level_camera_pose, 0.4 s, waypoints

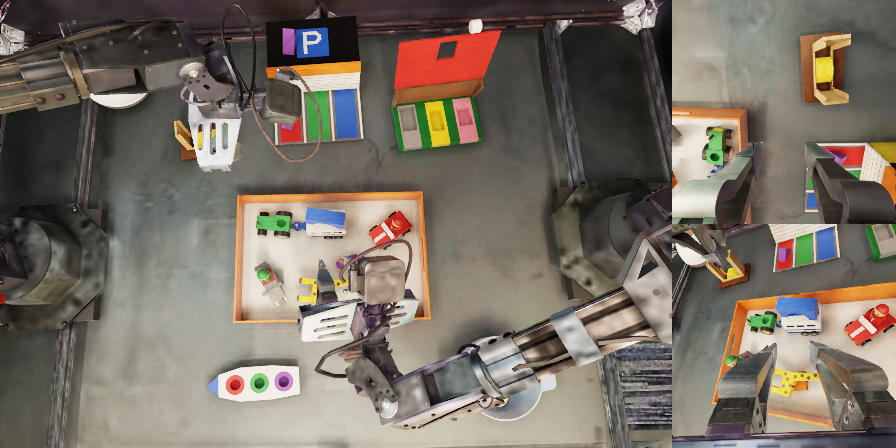R -10 602 77, -32 56 76, 94 30 17, 33. L -173 605 264, -1 100 0, -6 0 100, 37. Camera 725, -2 98 22, 100 2 0
R497651269468556576594530517033 L457651316499600500494500600037

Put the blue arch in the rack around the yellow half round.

R508647264451556567587531537033 L490648291499600501514499599038
